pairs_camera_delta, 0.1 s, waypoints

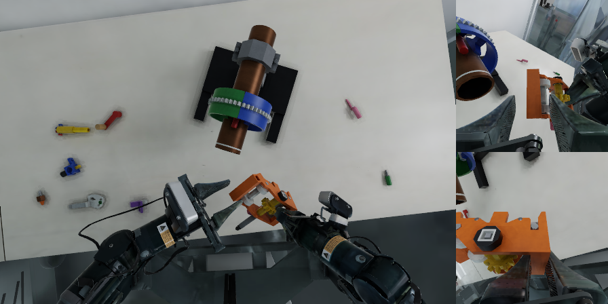R 129 145 536, -45 -23 86, 72 47 51, 18. L 4 88 482, 85 -41 33, 51 77 -37, 45. Camera 696, -1 -2 -100

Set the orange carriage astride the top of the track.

R: position x=+1 y=+0 z=+0 rotation rx=+0.4 ry=-0.1 rz=-0.7 grip=-18 | L: position x=+18 y=-8 z=+6 rotation rx=+0.0 ry=+0.0 rz=-0.2 grip=+1
